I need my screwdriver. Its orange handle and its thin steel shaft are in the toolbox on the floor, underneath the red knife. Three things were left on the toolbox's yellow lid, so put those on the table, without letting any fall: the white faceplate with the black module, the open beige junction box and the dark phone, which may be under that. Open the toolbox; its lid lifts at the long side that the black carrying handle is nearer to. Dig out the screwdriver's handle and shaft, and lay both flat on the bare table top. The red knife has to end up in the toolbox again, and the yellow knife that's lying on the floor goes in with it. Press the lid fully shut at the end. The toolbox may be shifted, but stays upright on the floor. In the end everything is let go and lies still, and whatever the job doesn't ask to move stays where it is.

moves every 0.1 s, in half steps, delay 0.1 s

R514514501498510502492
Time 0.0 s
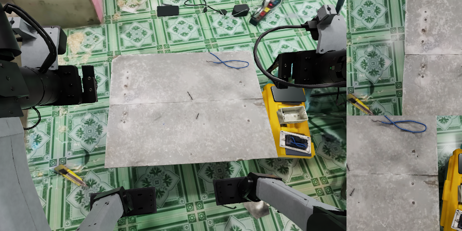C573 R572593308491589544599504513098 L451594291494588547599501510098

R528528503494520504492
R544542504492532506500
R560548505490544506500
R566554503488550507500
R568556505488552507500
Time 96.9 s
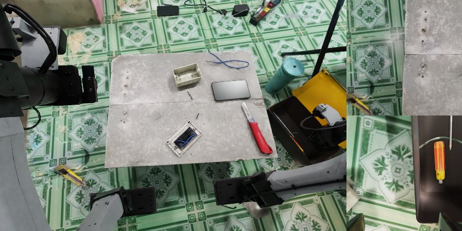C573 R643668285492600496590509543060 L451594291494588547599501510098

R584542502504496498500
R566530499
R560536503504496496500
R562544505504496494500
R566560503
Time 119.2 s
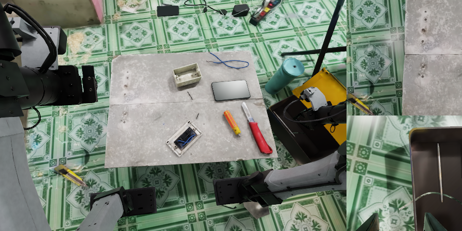C573 R632667305490597523589498545037 L451594291494588547599501510098

R562524511510494496500
R558528511510494496500
R559536513510494494500
R569550513510494496500
R552538507508494498500
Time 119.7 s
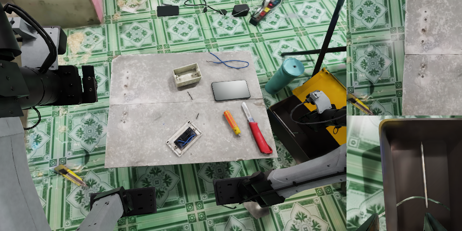C573 R643678306489596526589498546037 L451594291494588547599501510098

R550540506508494496500
R552544511508494494500
R554560509508496494500
R540548504506496496500
R534550502
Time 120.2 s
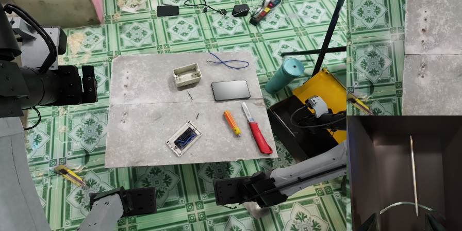C573 R650692307488595528588497547037 L451594291494588547599501510098

R538548506506496494500
R536552504504498496500
R528548499
R526530501
R528522503504498494500
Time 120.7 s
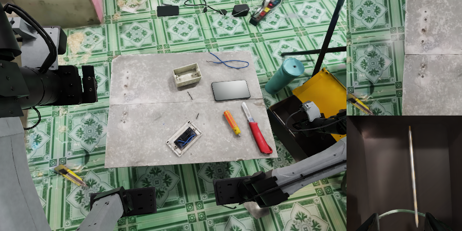C573 R652702307487595528588498547037 L451594291494588547599501510098

R528518503506498494500
R526518501504498494500
R520516499
R522514501
R522512501504498496500
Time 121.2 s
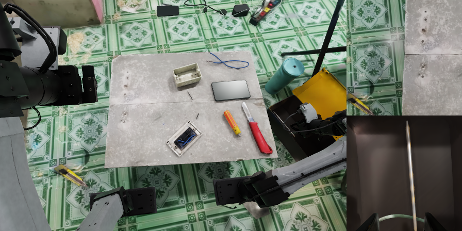C573 R653707308488595529588497547037 L451594291494588547599501510098

R522512501504498496500
R522512501
R522506501504498494500
R520500501504498494500
R518496501
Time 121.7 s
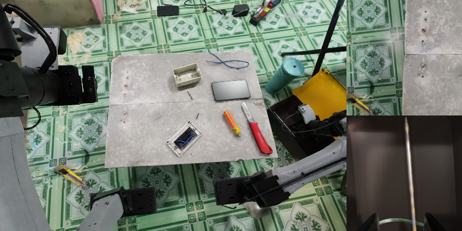C573 R654709308488595530588496547037 L451594291494588547599501510098

R516496499
R516496499
R516496499
R516496499
R516496499
R516496499
R516496499
R516496499
R512498503
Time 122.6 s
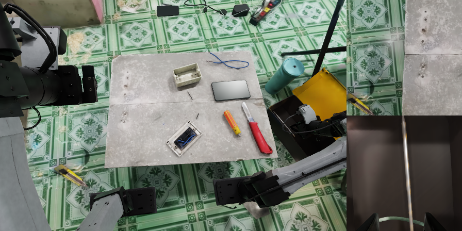C573 R655709307489595530588495548037 L451594291494588547599501510098

R506498502
hold
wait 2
R500506504
R500512504
R498518506498498502500
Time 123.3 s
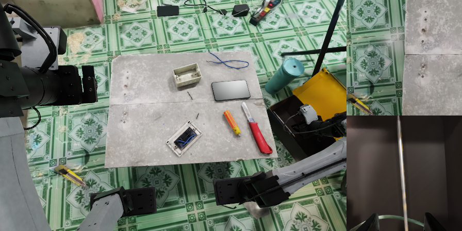C573 R656710308490595531588494548037 L451594291494588547599501510098

R496518506
R496518508
R494516508500496500500
R492518510
R492516510
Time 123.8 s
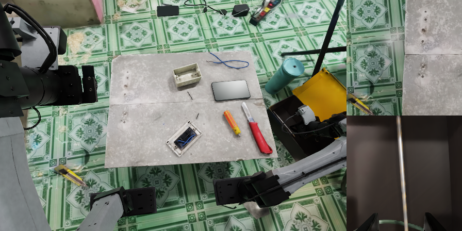C573 R656713308489595531587494548037 L451594291494588547599501510098

R492516510
R493516512500496500500
R493516512
R491518514500494500500
R491518514500494500500
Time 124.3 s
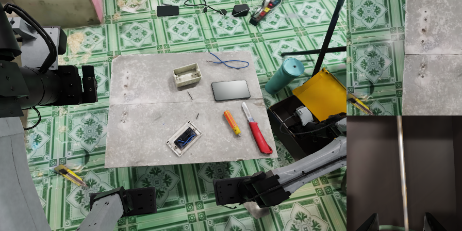C573 R656717308489595531587494549037 L451594291494588547599501510098

R491518516500494500500
R491518516
R489518515
R489514511498496502500
R489512511
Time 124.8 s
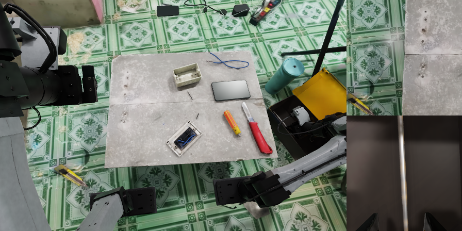C573 R656720309489595531586494550037 L451594291494588547599501510098

R491514514
R489516513500496500500
R487520511
R487520511
R489518511
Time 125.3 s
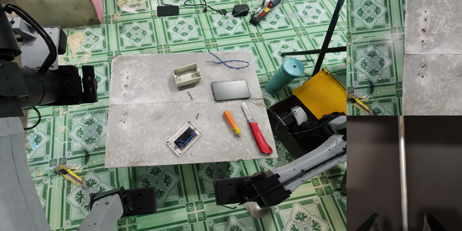C573 R655723310488595530586494551037 L451594291494588547599501510098

R489516513
R491516514
R489518515
R489518515
R489518513
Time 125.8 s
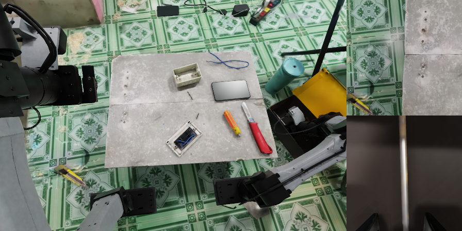C573 R655727312489594531585493552037 L451594291494588547599501510098

R489518513
R489520511
R486520507496500504464
R500500500500500500464
R500500500500500500489
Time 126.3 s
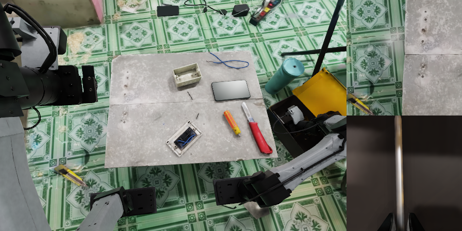C573 R655727313488594532585493552006 L451594291494588547599501510098

hold
R494500502
R494498502
R492496502
R490496500
R488496497
R488494497
R488492497
R486490495
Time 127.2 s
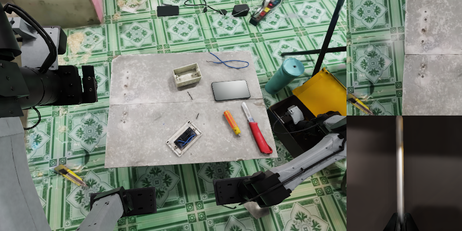C573 R655727313489594532585492552006 L451594291494588547599501510098

R486490495
R491460486
R495430476
R508388466
R530350467502500494496
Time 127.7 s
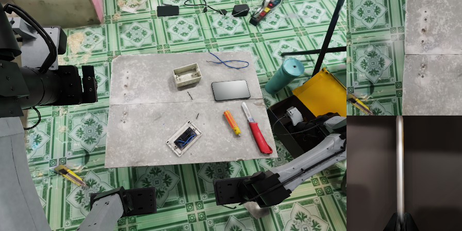C573 R653720308485594530585497552006 L451594291494588547599501510098

R538332468504500490496
R534334468506498490496
R512344463504498492496
R494352462502496496496
R474356465
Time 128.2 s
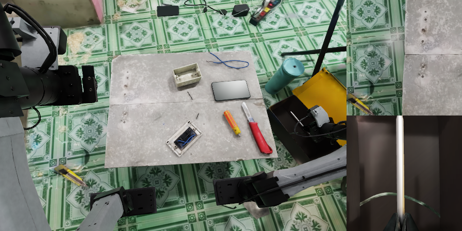C573 R657693301487594531586495551006 L451594291494588547599501510098

R462356468504498496496
R437366469
R419376472
R397394477502502500496
R385408484
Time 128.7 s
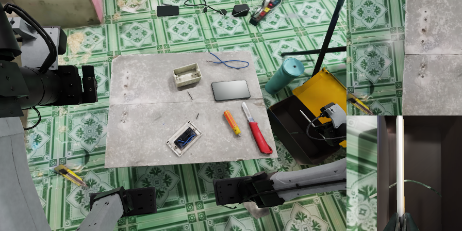C573 R646668294488594532585493552006 L451594291494588547599501510098

R386430490502504504496
R394446497502506504496
R400458495500508506496
R426472494498506506496
R428472494500506504496
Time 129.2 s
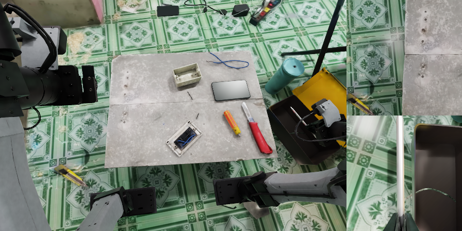C573 R627657293487594533585493552006 L451594291494588547599501510098

R420470494500508504496
R404464491500506504496
R428470494500508504496
R428476490498508506496
R418478490498508506496
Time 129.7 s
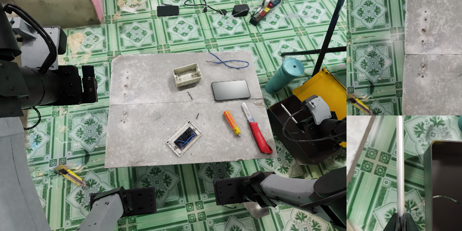C573 R613651293486593534586494551006 L451594291494588547599501510098

R405472487498508506496
R430476489498508504496
R435480487498510504496
R425482484496510506496
R409476484496508506496
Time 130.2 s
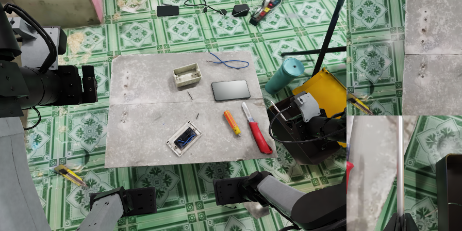C573 R598645293484592535586495551006 L451594291494588547599501510098

R437482485496510504496
R439486483496512504496
R429488481494512504496
R415480480494510504496
R441486481494514504496
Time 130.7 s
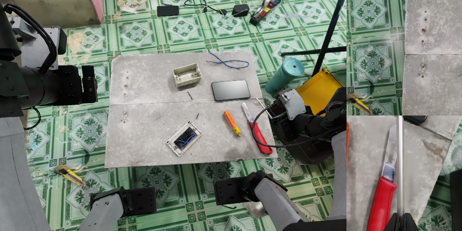C573 R584640292483592536585496552006 L451594291494588547599501510098

R445490481494516504496
R437488481494514504496
R423482480496514504496
R447490481496516502496
R449500483494520502496
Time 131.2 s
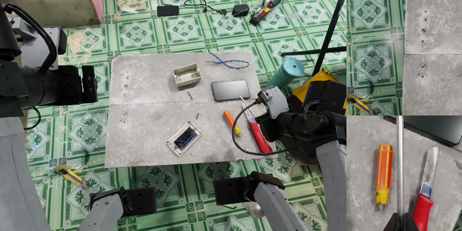C573 R570635291480591535585499553006 L451594291494588547599501510098

R441508483494518502496
R429510485496518502496
R457512486496520500496
R471536487496522500496
R472558491498520498496
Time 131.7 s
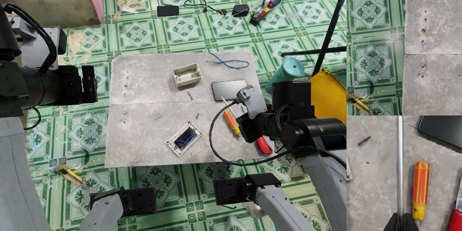C573 R556636290478591534586501551006 L451594291494588547599501510098

R463574484496518500496
R481554485496516498496
R497558488496518498496
R504564494498514496496
R505572488496510496496
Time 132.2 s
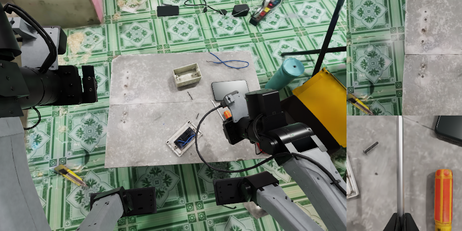C573 R550648290477591535588503548006 L451594291494588547599501510098

R505566484494508494496
R507552486496508494496
R509544488498508496496
R510538490498506496496
R511530489498506494496
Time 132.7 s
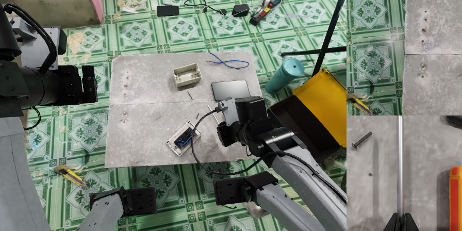C573 R549657289478591535589504546006 L451594291494588547599501510098

R511528489498506494496
R510526490498506496496
R510528490498506496496
R508530490498504496496
R508526490
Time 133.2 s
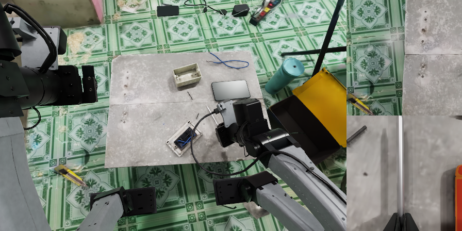C573 R549660289478591534589504546006 L451594291494588547599501510098

R509520488498504496496
R509514488
R508512490
R508512490
R506510490
R506510490
R508510490
R508510490500504496496
R508510490
R508510490
R508510490500504496496
R508510490500504496496
R508510492500504496496
R508510492500504496496
R508510492500504496496
R508510490500504496496
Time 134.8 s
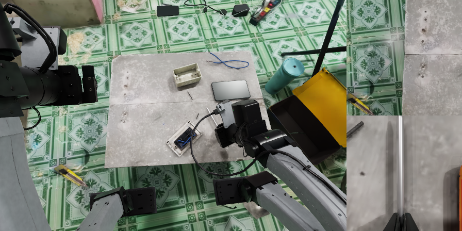C573 R549662289478592534589504546006 L451594291494588547599501510098

R508510490500504496496
R508506492
R506504496
R506504496
R506504496
R506504496
R506504494
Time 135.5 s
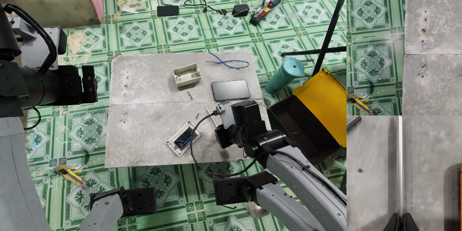C573 R550663288480592533589503545006 L451594291494588547599501510098

R504502496
hold
hold
hold
R502504500 L487526489496494498470
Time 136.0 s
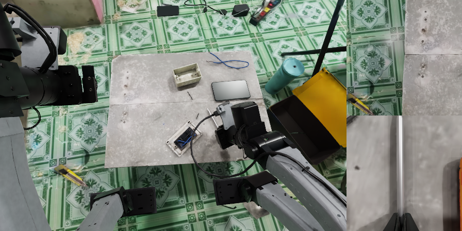C573 R550663288480592534589503545006 L451594291494588547599501510098

R502508500 L473550479494488496470
R502506500 L477548479494488496486
R502506498 L477550475494488496500
R500504498 L473554473496488496500
R502504498 L466568464492484494500
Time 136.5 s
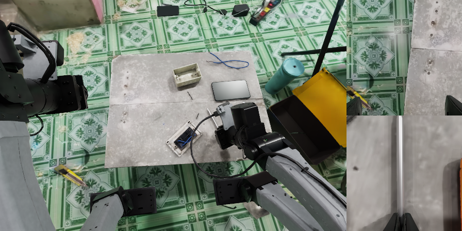C573 R550664288480592535590502544006 L445604288492590543598500520069

R502504498 L479548475494490496500
R502504498498500500526 L479550475494490496500
R500504498498500500526 L473554475496488496500
R500502500498500500517 L468568466492486494500
L479550475494492496500
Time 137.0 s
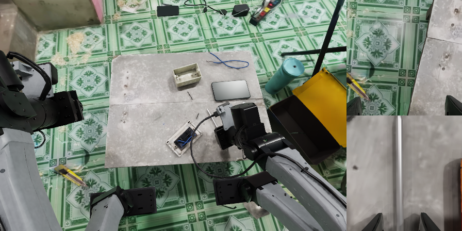C573 R550664288480592535590502544031 L439616283490593536595498531069

L481550475494492496500
L473556475494490496500
L468570466492486494500
L479552475494490494500
R498496500 L481556475492490494500
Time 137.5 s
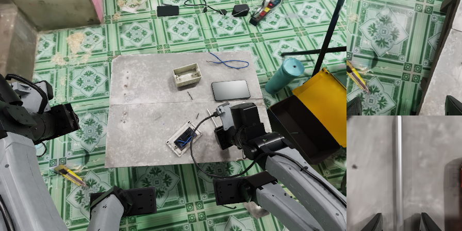C573 R550664288481592534590502544031 L433627277489594531591497540069

R498492500 L473564475492488494500
R498486500 L468580466488486491500
R500486502 L479562473490490492500
R498468508502500500500 L479560473490492492500
R498452510 L473564471490488494500
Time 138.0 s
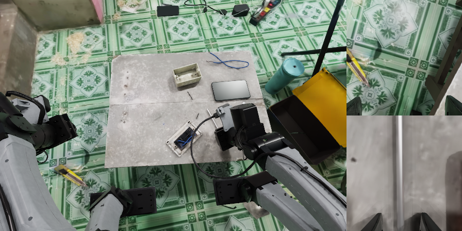C573 R551664286482594530590503544031 L426639273489596527587496550069

R495436516 L468580464488486491500
R493444522508500502500 L481562469490490492500
R495438518506500502500 L479560469490490494500
R501430512502500500500 L473564469490488496500
R501416516 L468580460486484491500
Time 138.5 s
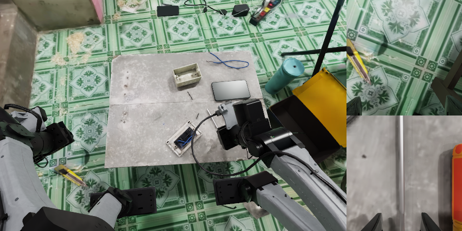C573 R551656285483595527590503544031 L420650269489597523582495557069

R499430520508500502500 L484564465486490491500
R511436517506500500531 L482562465486490493500
R526438509500498498531 L474566465488488495500
R531428512500496498515 L468580456486484491500
R517442515504494500500 L486562463488488491500
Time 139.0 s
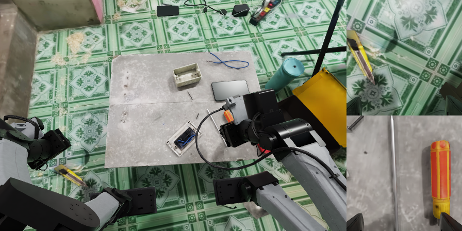C573 R556644286486596526591502541062 L413664264492598515574496567069

R523454511502492500500 L484560463488488491500
R538462504498492498500 L478564465488486493500
R548458504496492496500 L472580459486484491500
R532464508500490498500 L484558465488488493500
R534470508500488498500 L480556465488486493500
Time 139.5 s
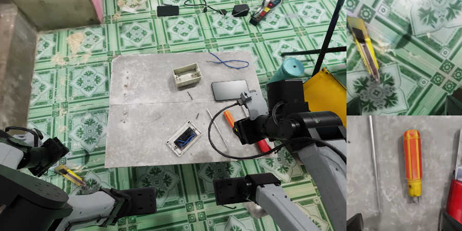C573 R563639286489597521592502540062 L408676259495599510569497573069

R544476502498490498500 L470560466490484496500
R556476503496490498500 L464574460488480493500
R540478504500488498500 L469550470490484496500
R538486506500486498500 L463546474490484498500
R542490504498488498500 L455552474490482500500
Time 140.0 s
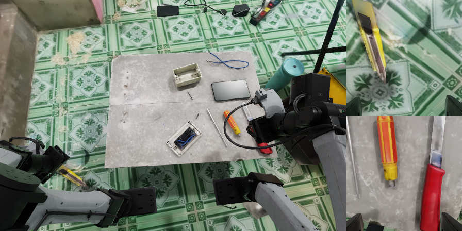C573 R573637286491598517592501540062 L404687254499600504562498578069

R552496503496490498500 L452568466488480497500
R536492504498490498500 L468552468490484498500
R530500503500488498500 L471554473492484498500
R528506503500490498500 L471556477492486500500
R530512501498492498500 L473562477492486500500
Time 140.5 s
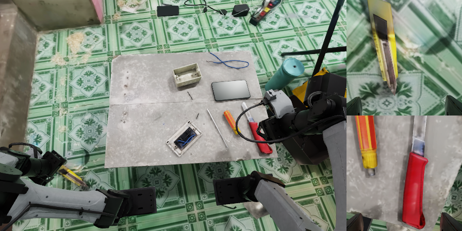C573 R582639285493599512591502541062 L397700249501600499554500584069

R526514501498492498500 L483554477492486498500
R518512499498494498500 L485538481492488498500
R510516496498494500500 L485532485494490500500
R504522494 L489530489496492502500
R502524492 L494530490496494500500
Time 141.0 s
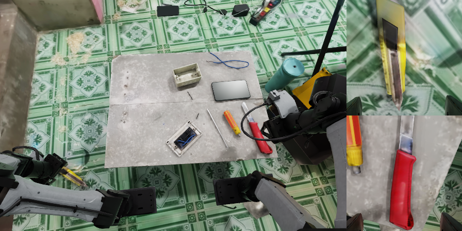C573 R585642286493599512590501543062 L395707248502600497550502587069

R500522494 L497528488496494500500
R500518494 L494526490496494500500
R500518494 L494524490496494500500
R500518494 L494524490496494500500
R500518494 L494522490496494500500
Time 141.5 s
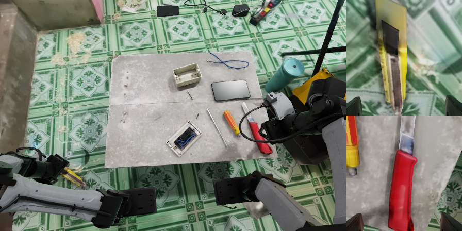C573 R585645286493599512590501543062 L396711248503600496549502587068

R500514494 L494516490
R500508494 L494512492
R500506494 L494510492
R500506494 L494508492
R500506494 L496508492
R500506494 L496508492
R500504494 L496508492
R500504494 L496508492
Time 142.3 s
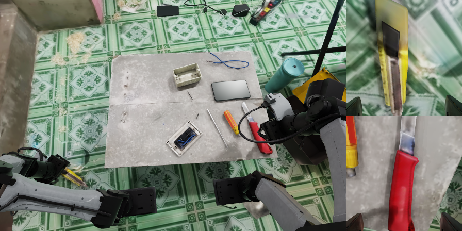C573 R585646285493599511590501544062 L395712247503600496548502588068

R500504496 L496508492
R500504496 L496504494
R500504496 L498502496
R500502496
R500502498
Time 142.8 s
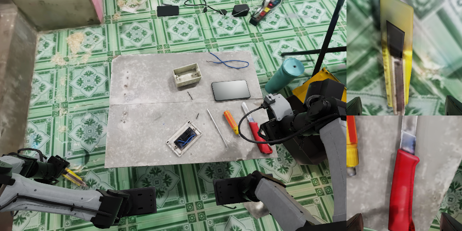C573 R585646285493599511590502544062 L395713246503600495547503588068

R500502498
hold
R500524496498500500500 L498522494
R500544496 L498542490500502500500
R498560490496502500500 L503558486
R496560490 L507556486
R496544490496504502500 L504540492498506498500
R496536492 L502528496500506500500
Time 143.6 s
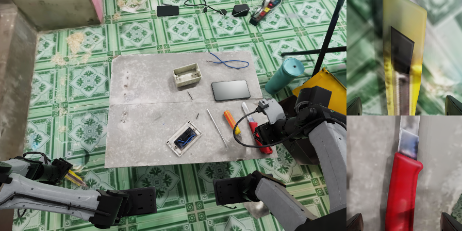C573 R585656285493599511590501544062 L395723244503600495546503589068

R498530496 L498522498500506500500
R498530494 L500520498500506500500
R498526494 L502520496
R498522494 L502518498
R498518496 L502516498
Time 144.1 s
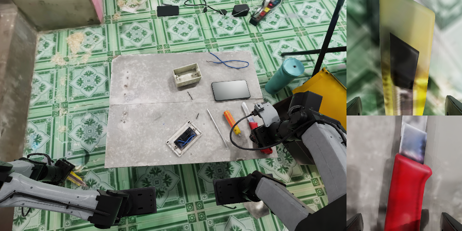C573 R585662285493599511590501544062 L395728244502600495546504589068

R498516496 L502516498
R498518496 L502516498
R498518496 L502516498
R498512496 L502510500
R498506496 L502504500
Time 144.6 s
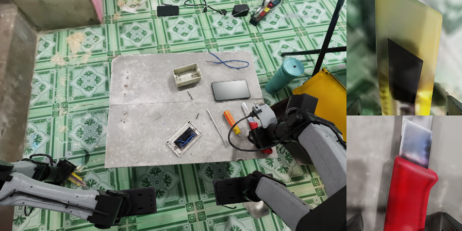C573 R585665284493599511590501544062 L395731243502600495546504589068

R498504498
R500504498
R500504498498504500460 L502502500500504498460
R498504498498504500460 L502502500500504498460
R498504496498504500460 L502500500500504498460
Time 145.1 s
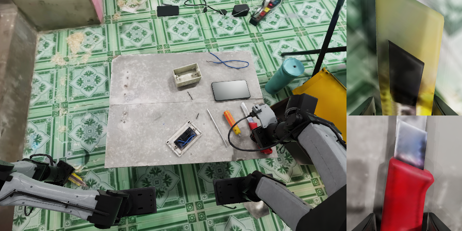C573 R585665285493599511590501544036 L394731243501600494547505588035

R498504496498504500466 L506500500500504498465
R498504494498504500466 L506502502502504498466
R498504494498504500466 L506502502502504496466
R498504494 L506500502
R498504494 L506500502
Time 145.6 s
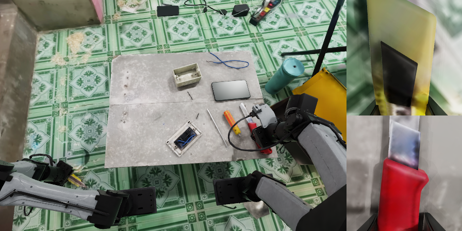C573 R585665285493599511590501543036 L394731243501600494547505588035

R498504496 L504500502
R498504496 L504500502
R498504494 L504502502
R498504494 L506502502
R498504496 L504500502
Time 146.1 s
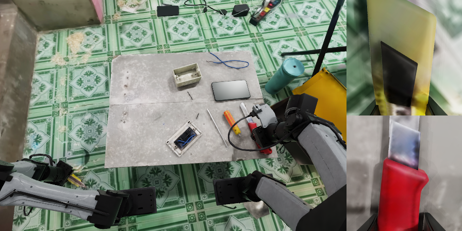C573 R585665285494599511591501542036 L394731243501600494547505588035

R498504496 L506500502
R498504496 L506502502
R496504496 L506500502
R496504496 L506500502
R498504494 L506500502
R498504494 L506500502
R498504494 L506500502
R496504496 L504500502
R496504496 L504500502
R498504496
R498504494
R498504494
